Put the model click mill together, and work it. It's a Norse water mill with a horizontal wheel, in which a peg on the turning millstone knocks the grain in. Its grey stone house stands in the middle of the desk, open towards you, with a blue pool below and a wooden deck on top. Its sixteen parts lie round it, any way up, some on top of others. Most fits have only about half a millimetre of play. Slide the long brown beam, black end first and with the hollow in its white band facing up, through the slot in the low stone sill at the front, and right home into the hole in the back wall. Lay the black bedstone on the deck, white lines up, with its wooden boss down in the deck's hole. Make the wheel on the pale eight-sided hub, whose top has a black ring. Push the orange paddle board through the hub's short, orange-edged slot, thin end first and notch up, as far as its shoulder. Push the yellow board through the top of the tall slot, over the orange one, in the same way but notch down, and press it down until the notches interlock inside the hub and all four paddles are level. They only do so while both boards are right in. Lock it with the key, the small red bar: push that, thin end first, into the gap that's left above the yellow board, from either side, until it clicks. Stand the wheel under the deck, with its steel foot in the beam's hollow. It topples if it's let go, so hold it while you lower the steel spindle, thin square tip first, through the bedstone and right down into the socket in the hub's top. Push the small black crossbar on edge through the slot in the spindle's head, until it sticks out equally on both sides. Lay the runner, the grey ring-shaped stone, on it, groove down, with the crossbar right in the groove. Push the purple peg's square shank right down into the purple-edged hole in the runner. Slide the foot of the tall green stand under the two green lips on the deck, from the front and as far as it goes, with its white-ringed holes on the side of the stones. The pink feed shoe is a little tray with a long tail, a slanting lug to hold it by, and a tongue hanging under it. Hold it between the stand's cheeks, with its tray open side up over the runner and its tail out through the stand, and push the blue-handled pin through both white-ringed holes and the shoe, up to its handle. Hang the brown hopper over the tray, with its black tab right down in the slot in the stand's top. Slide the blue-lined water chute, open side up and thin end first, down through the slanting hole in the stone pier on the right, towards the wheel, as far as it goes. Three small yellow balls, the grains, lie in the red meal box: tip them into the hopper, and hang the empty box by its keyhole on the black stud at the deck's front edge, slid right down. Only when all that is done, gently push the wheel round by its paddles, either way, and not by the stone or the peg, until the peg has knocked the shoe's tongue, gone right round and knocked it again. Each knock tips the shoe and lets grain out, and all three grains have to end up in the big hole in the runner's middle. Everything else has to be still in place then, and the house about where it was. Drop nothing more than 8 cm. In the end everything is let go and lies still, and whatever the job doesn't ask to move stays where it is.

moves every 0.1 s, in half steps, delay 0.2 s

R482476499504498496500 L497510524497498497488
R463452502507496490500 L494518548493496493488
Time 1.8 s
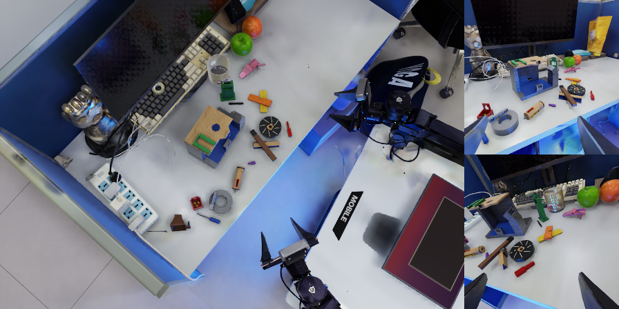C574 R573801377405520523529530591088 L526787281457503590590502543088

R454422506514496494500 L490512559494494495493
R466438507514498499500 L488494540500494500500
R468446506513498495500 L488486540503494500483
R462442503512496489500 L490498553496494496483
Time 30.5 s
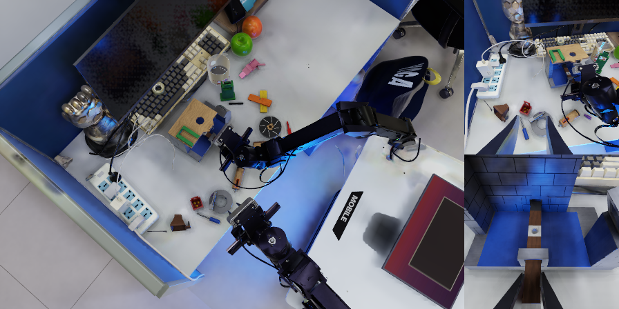C574 R482825354429552547555500584015 L496762289439545565572499569026

R488494511
R488490511500502506490
R490488508
R492486509500504506490
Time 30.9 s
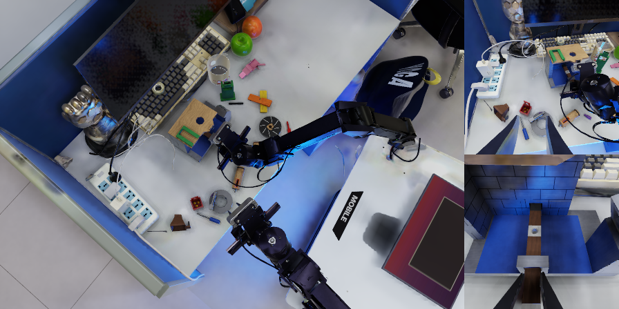C574 R481825355429552547555500584015 L496762289439545565572499569026

R492486509500502506490
R492486509500502506490
R494492503
R496496499500500503490
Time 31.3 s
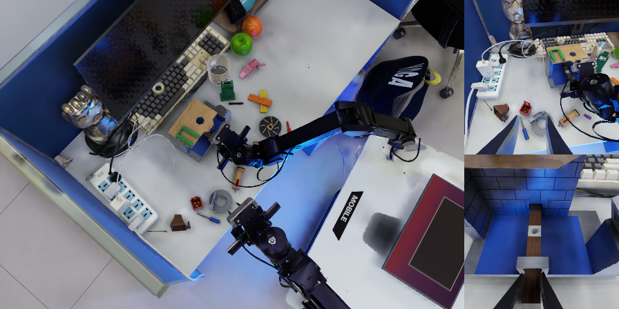C574 R481825355429552547555500584015 L496762289439545565572499569026

R497498494
R498500493501498501490
hold
hold
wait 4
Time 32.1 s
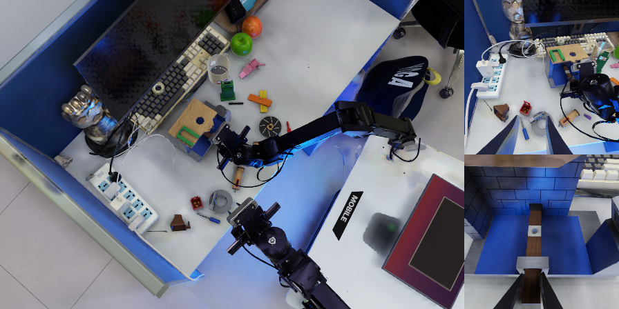C574 R481825355429552547555499584015 L496762289439545565572499569026

hold
R500498500
R500500500
R500500500500500500514
R500500500500500500510
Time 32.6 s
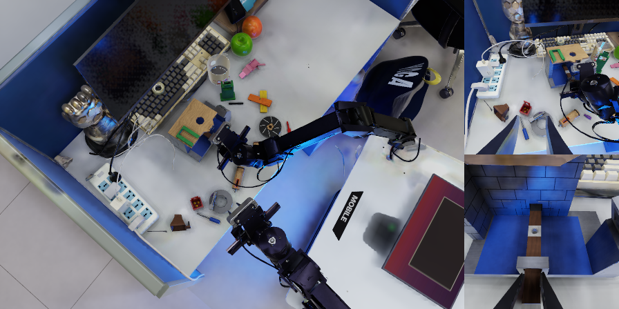C574 R481825355429552547555499584015 L496762289439545565572499569026

R503500500500500497506
R503502497
R504504496
R503502497
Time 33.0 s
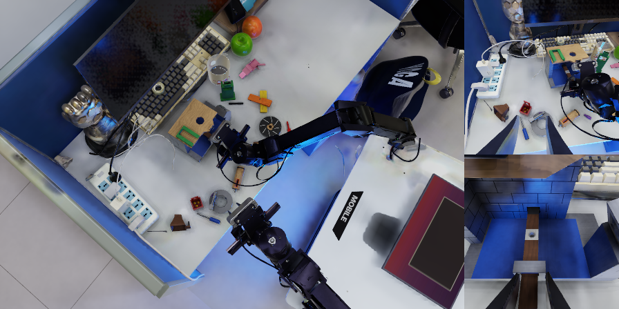C574 R480824356429551548555499583025 L496762289439545565572499569026

R518492486
R531480477499500501500
R538466473
R536458476
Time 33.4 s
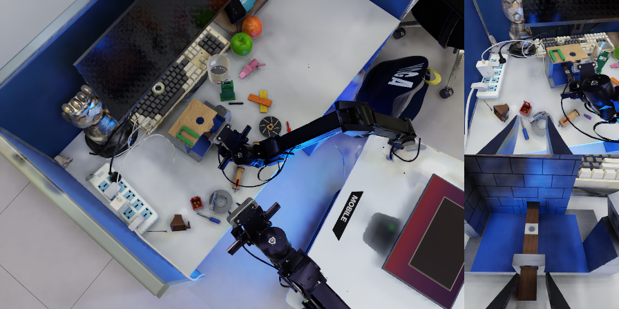C574 R483825355429553547554498584025 L496762289439545565572499569026

R551472498500492503517
R566486517501482501517
R546490518500480503509
R538488518499472504522
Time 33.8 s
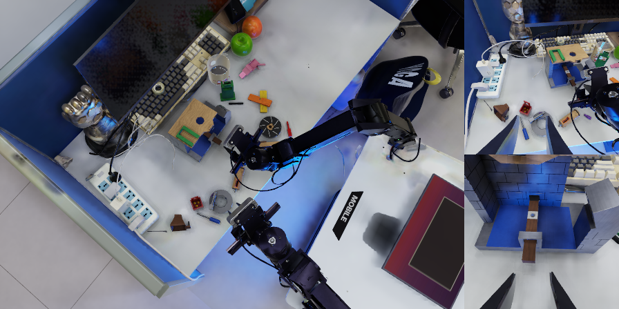C574 R493821351428553544551498586036 L496762289439545565572499569026

R546494518499462504521
R548496522499458504532
R543494521500456506523
R542494516500454506516
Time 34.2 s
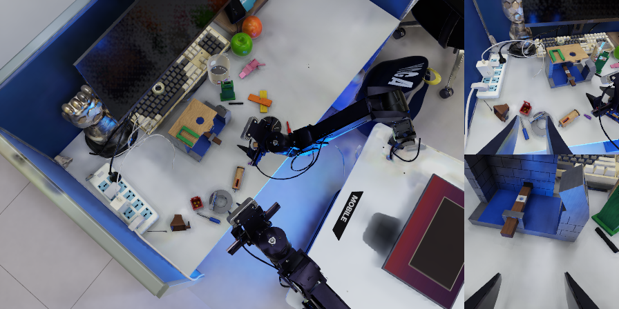C574 R504821357421553530535499594066 L496762289439545565572499569026

R543496515500454506506
R543496515500454506500
R545498513500454506500
R546500515502454504500
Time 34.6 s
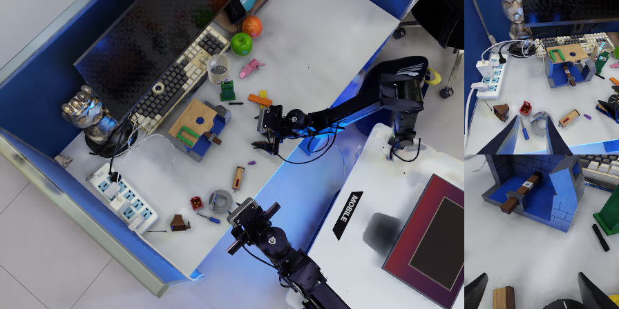C574 R514822362415553508510500600087 L496762289439545565572499569026

R552502514500454503500
R552502514500456503500
R547504510500460503500
R541504505500466503500
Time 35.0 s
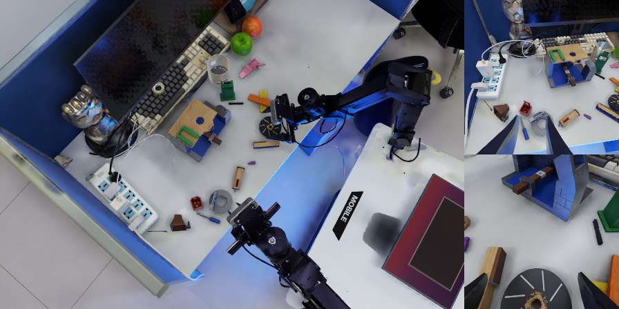C574 R523823368415552487485500599087 L496762289439545565572499569026

R527502497499478501500
R521504498499482501500
R521506500499484501500
R521508500497486500500
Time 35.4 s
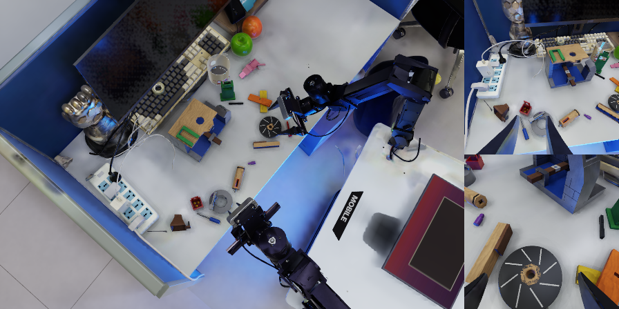C574 R529823370418551473469500595087 L496762289439545565572499569026

R520510499499488499500
R520510496499488499500
R518510498497488500500
R518510498496488499500
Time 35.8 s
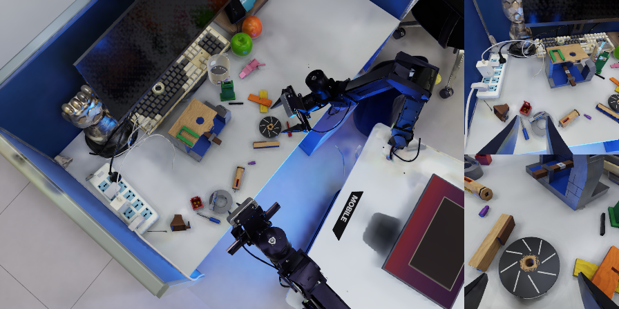C574 R532824372420551469463499593087 L496762289439545565572499569026

R517510496496488499500
R511504494497490500500
R507502493497494500500
R504500493
